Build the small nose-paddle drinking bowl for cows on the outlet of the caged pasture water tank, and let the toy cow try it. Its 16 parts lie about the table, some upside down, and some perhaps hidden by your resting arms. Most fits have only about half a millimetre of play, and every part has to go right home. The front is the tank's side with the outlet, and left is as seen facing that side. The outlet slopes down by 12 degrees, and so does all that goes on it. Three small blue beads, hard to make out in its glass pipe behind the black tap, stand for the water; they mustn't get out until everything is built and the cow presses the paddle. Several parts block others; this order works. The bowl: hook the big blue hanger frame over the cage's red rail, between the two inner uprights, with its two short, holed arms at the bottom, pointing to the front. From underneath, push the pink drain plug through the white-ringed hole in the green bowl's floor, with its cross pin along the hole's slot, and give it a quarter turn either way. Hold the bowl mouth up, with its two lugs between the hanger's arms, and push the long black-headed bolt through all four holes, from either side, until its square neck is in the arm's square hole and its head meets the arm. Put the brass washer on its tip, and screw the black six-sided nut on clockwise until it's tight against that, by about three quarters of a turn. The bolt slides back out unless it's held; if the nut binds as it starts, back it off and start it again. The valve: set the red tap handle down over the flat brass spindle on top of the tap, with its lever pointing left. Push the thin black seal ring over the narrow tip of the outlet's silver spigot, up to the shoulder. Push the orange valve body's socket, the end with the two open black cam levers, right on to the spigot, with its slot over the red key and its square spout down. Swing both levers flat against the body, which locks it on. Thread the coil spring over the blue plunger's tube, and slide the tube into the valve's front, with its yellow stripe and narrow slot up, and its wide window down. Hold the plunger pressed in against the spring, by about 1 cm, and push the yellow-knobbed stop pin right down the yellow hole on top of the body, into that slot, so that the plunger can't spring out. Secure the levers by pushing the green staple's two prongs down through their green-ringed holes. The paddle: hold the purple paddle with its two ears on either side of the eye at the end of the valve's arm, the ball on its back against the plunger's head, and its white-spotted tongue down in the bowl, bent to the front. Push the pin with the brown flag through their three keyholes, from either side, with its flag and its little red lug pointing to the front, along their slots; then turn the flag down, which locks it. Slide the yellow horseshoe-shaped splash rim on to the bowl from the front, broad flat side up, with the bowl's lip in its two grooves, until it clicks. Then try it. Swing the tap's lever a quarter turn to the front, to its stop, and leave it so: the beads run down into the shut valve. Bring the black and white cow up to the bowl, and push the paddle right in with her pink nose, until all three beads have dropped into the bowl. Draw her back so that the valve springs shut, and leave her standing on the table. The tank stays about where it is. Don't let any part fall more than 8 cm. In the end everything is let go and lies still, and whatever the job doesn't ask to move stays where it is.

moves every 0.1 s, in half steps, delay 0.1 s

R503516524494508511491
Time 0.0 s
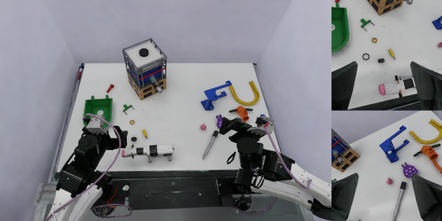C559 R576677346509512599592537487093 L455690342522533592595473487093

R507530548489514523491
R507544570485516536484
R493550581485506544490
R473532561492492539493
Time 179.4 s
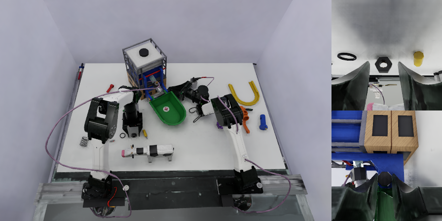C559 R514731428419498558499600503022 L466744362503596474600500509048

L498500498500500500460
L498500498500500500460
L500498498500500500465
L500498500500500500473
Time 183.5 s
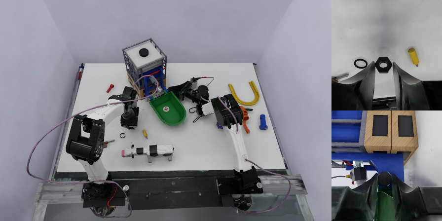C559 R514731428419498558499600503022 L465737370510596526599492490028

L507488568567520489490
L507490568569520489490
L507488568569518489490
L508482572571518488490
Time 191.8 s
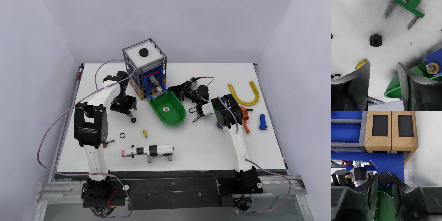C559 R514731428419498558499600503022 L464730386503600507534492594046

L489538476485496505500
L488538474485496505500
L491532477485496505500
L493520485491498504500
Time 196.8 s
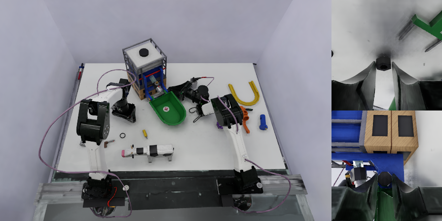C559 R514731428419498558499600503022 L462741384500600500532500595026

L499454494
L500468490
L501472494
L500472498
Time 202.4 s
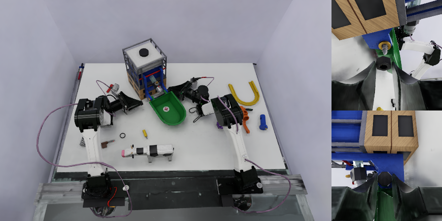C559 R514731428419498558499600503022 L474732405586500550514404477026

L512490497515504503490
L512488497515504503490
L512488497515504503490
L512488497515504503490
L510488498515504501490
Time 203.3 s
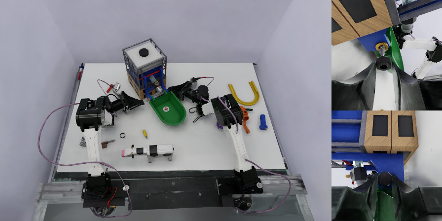C559 R514731428419498558499600503022 L475729405587497549515406468026

L501506496
L499504496
hold
hold
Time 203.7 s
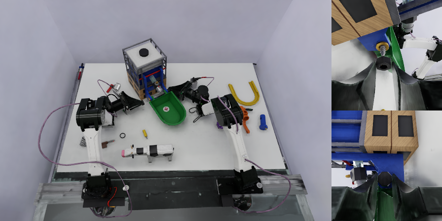C559 R514731428419498558499600503022 L475730405587497549515406468026

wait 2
L504502501
L509502504496498499490
L513502505495496497490
L516504507495496497490
L512504508495496497490
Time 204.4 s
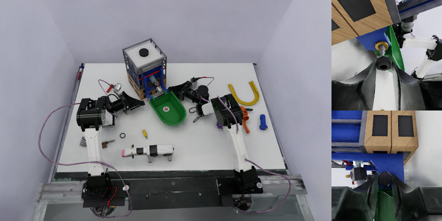C559 R514731428419498558499600503022 L477730404588497548514406469026

L508502510498496498490
L505498513
L505496513
L505496513
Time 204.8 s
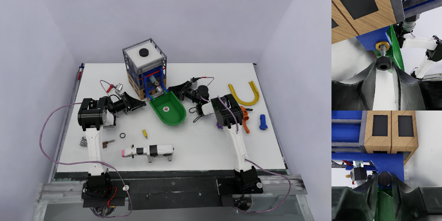C559 R514731428419498558499600503022 L478731405588497547514406470026

L503498512
L501498512
L501498512
L501498512
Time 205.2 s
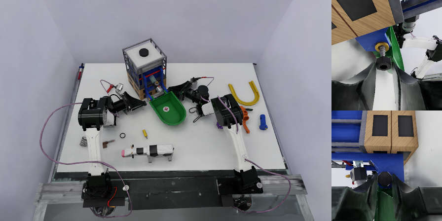C559 R514731428419498558499600503022 L478730405588497548514406469026

L500500510
L499502506
L500502502
hold
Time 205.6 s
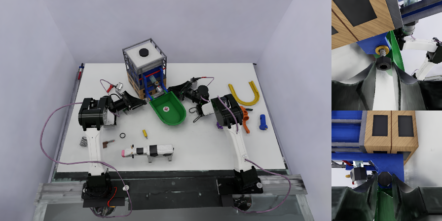C559 R514731428419498558499600503022 L478730406587497549514406469026

hold
hold
hold
L502500500502500502490
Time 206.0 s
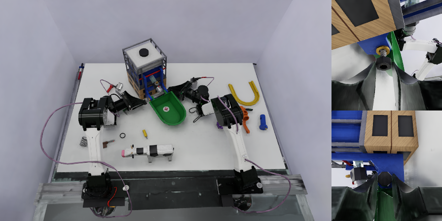C559 R514731428419498558499600503022 L479730406587497549514406470026

L506498499507500505490
L506498501510500506490
L507498505514500507490
L505492505519500510490
L506488507521500512490
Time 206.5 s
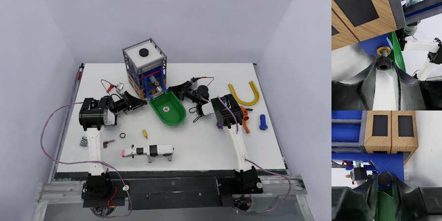C559 R514731428419498558499600503022 L479731407587498549516407468026

L507490503519500510490
L510490500517500511490
L510492498514500509490
L512494497512500508490
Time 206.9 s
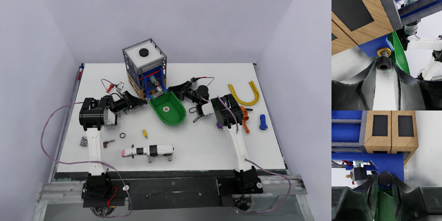C559 R514731428419498558499600503022 L480731407587497549519410462026

L510498500512500508490
L511500502512500508490
L509500504512498508490
L508500508512498508490
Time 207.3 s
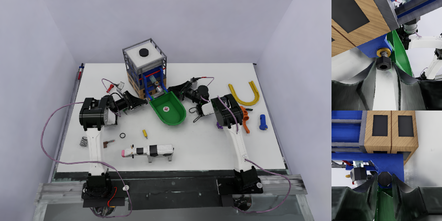C559 R514731428419498558499600503022 L480731407587497549520411459026

L508498510510498508490
L508494510510498508490
L510492510510498508490
L510490508510498508490
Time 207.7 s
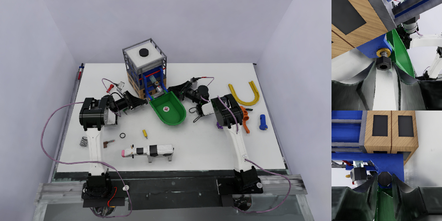C559 R514731428419498558499600503022 L480730407588497548521413456026

L511490506510498508490
L513492503510498508490
L509494504510496508490
L507496505508496507490
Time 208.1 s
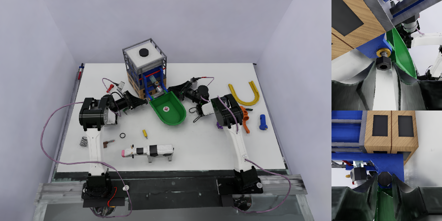C559 R514731428419498558499600503022 L480730407588497548523414453026

L507496505505496505490
L507496505505496505490
L507496505503496505490
L507496505503496503490
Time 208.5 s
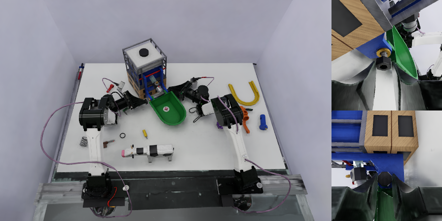C559 R514731428419498558499600503022 L480730407588497548523415452026

L507496505503496503490
L507496505
L507496505
L507496505
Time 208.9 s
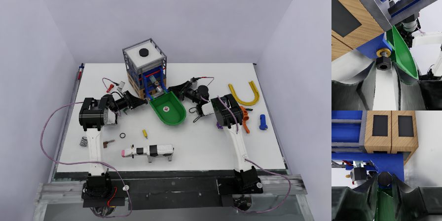C559 R514731428419498558499600503022 L480730407588497548523415452026

L507496505
L507496505
L507496505
L507496505
L507496505
L502498502496496499490
L500500500489496494490
L496500499479496490490
L493500497472496486490
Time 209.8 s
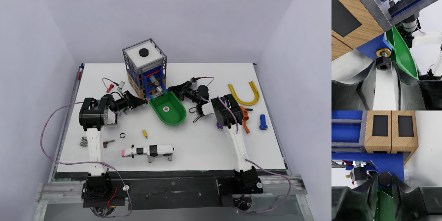C559 R514731428419498558499600503022 L480730407588498548523414454026

L493498497472498484490
L493498497474498483490
L498496498488498490490
L502498500500498498490
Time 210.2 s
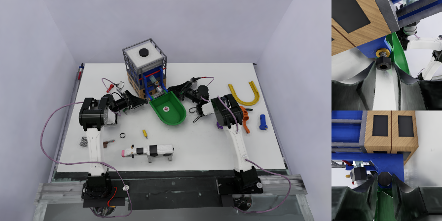C559 R514731428419498558499600503022 L480730407587498549518408465026

L502496498513500505490
L503496497521500510490
L503496497511500504490
L500496498500500498490
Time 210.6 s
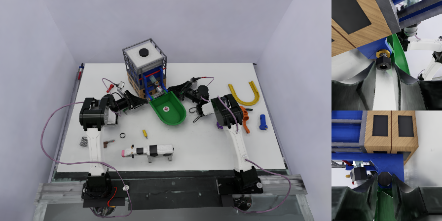C559 R514731428419498558499600503022 L481730408587498550520410462026

L502496500504500501490
L504496499511500506490
L504498499507502503490
L502498500500502498490
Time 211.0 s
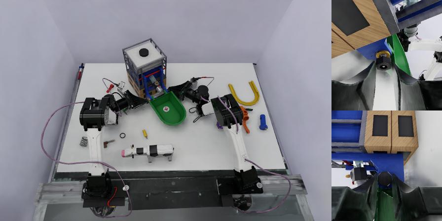C559 R514731428419498558499600503022 L481730408587498550520410461026

L502500500504502501490
L504498499511502506490
L504498499511502506490
L504498499511502506490
L504500499509502504490
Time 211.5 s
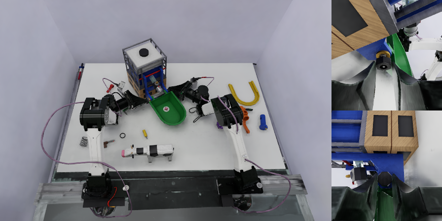C559 R514731428419498558499600503022 L481730408587498550521411460026

L504500499507502505490
L504500499507502505490
L504500499507502503490
hold
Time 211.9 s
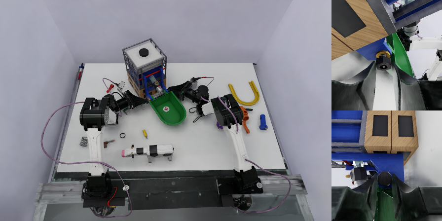C559 R514731428419498558499600503022 L481730408587497550522412458026

hold
hold
L502498500514500509490
L502496498528498516490
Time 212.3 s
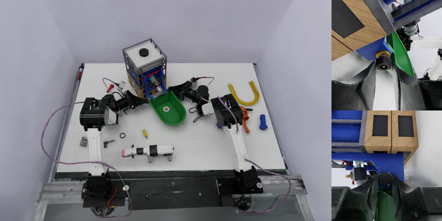C559 R514731428419498558499600503022 L481730408587497550522413456026

L503496497538498524490
L503496497543498527490
L503496497545496527490
L503496497545496527490
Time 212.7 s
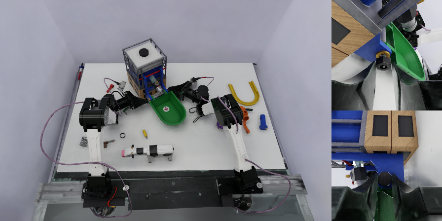C559 R514731428419498558499600503022 L481730408587498548531427439026

L503496497547496528490
L503498497547496528490
L503498497547496528490
L503498497545496527490
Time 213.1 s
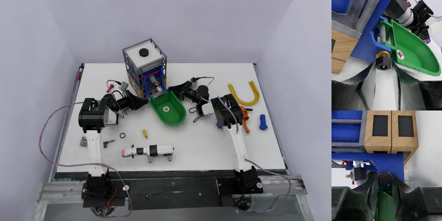C559 R514731428419498558499600503022 L482729407588498548540449424026

L503498495545494527490
L503498495545494527490
L503498495545494527490
L503498495545496527490
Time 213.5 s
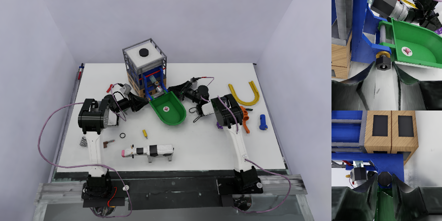C559 R514731428419498558499600503022 L482729407588498548546474415026

L503498495545496527490
L503500495545496527490
L503500495545496527490
L503500495545496527490
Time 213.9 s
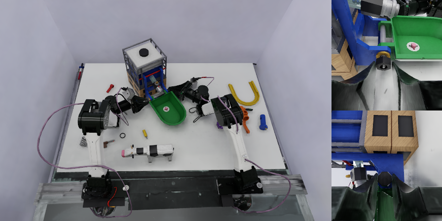C559 R514731428419498558499600503022 L483729406588499548548500412026

L503500495545496527490
L503500495547496526490
L503502495547496526490
L503502495547496526490
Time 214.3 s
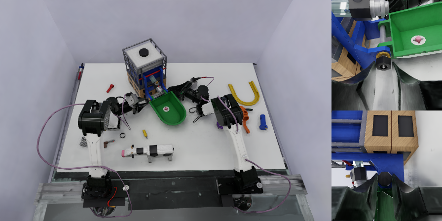C559 R514731428419498558499600503022 L483729405588500548546528416026

L503502493545496527490
L503502495545496527490
L503504495543496527490
L503504495543496527490
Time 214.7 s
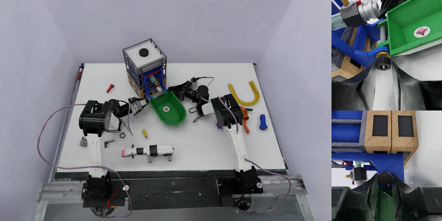C559 R514731428419498558499600503022 L483729405588500548540553426026

L501502496531496518490
L501502496517496511490
L499502496505496503490
hold
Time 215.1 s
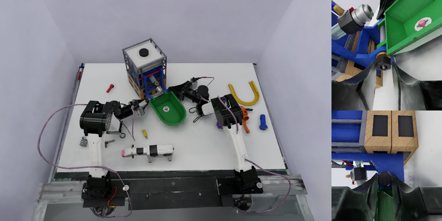C559 R514731428419498558499600503022 L484729405588501548535567435026

hold
L500502498495498497490
L500502498495498497490
L500500498495500497490
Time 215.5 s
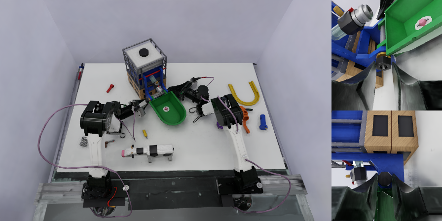C559 R514731428419498558499600503022 L484729405587501549536568436026

L500500498495500497490
hold
hold
L500502498498500498515
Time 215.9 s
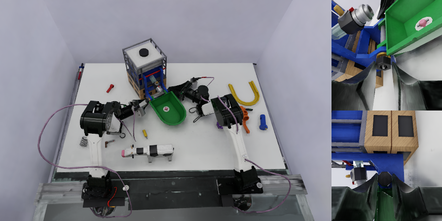C559 R514731428419498558499600503022 L484729405587501550537566435026

L500502498498500500515
L500502498498500500515
hold
L494498499
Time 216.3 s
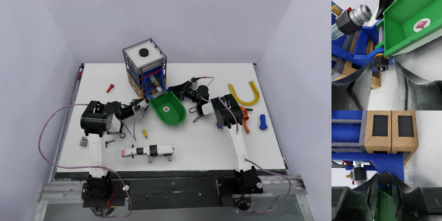C559 R514731428419498558499600503022 L485730404587502549537565433040

L494496501
L494494501
L478494493502498500500
L466494485502496498500
L464492485
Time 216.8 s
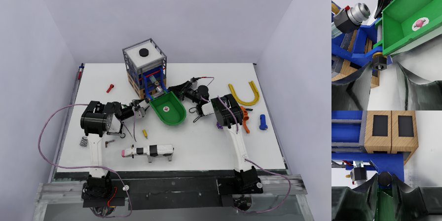C559 R514731428419498558499600503022 L483731403586502551538564433040

L473488490492498492500
L485480495486500485500
L493476497474502477500
L496478499467502472500
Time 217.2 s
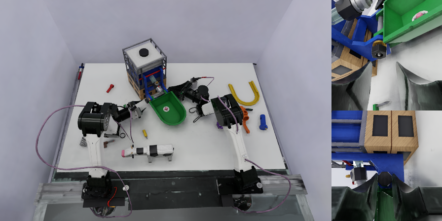C559 R514731428419498558499600503022 L479732402585503553543556429040

L496478501461504472500
L499480504459504470500
L497478507458504468500
L498480509456504469500
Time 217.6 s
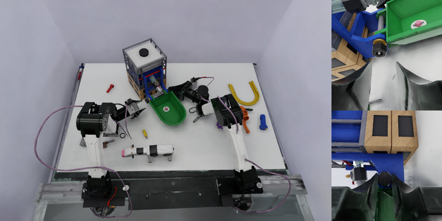C559 R514731428419498558499600503022 L479731402585502553549534420040

L497484507454504469500
L497486507454504469500
L497486507454504467500
L499486506454504467500
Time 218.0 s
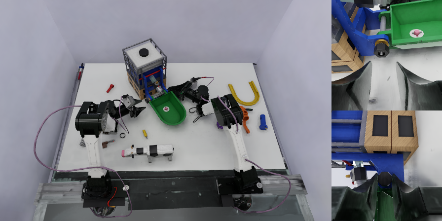C559 R514731428419498558499600503022 L478730402585502552552507415040

L499490506452504468500
L499496506450504470500
L497500507450504470500
L497504505450504468500
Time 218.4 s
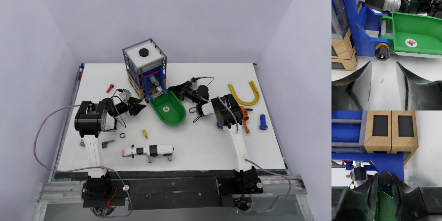C559 R514731428419498558499600503022 L478728403585501552551481416040

L497508505448504469500
L497512505448504469500
L497512505448504469500
L497510505448504470500
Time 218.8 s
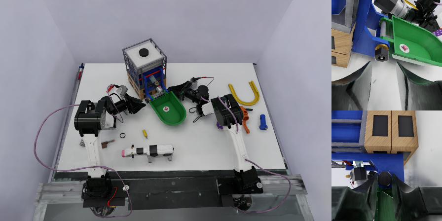C559 R514731428419498558499600503022 L478728404585500552546455424040

L497512505448504470500
L497512503448504470500
L497514503448504469500
L495514503448504469500
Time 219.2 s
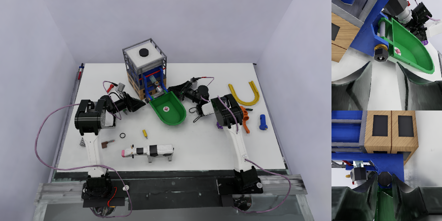C559 R514731428419498558499600503022 L478729404586500552538432438040

L495512505450504468500
L495508505452504470500
L497506505454504469500
L497504505455504471500
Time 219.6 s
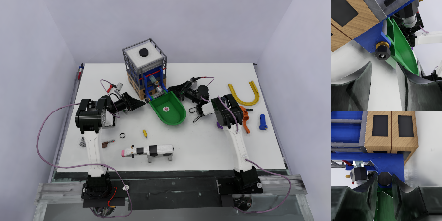C559 R514731428419498558499600503022 L478730404586501551526413458040

L497504505455502471500
L495504505457502471500
L499504506468502476500
L505504511480502484500
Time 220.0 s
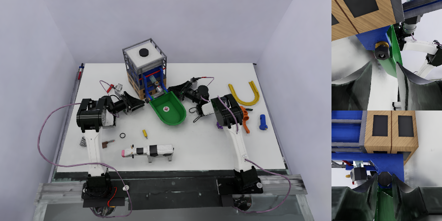C559 R514731428419498558499600503022 L478731404586501551513403480040

L511502512492502490500
L513498513499502494500
L507500513
L508504508
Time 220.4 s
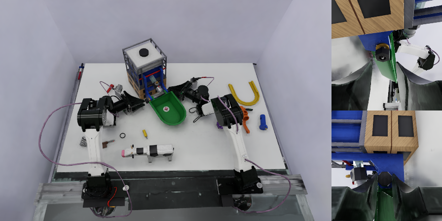C559 R514731428419498558499600503022 L478730405586501551509401487040

L506504507
L506506507
L506506507506500501500
L506506507506500501500
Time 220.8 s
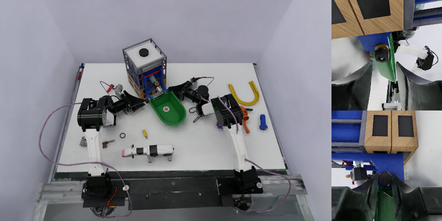C559 R514731428419498558499600503022 L478730406586501551508401487040

L505506505
L503502503
hold
L500496502
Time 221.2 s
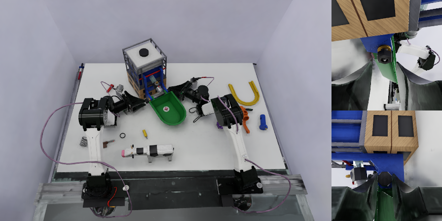C559 R514731428419498558499600503022 L479731406586500551509401485040

hold
hold
hold
hold
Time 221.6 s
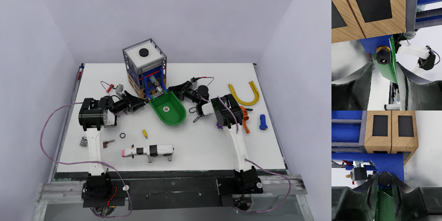C559 R514731428419498558499600503022 L479731406586499551509402484040

L505500503498502498500
L507500505495502497500
L512500508490502494500
L514502507486502493500
L510504506489500494500
L505504503491500496500
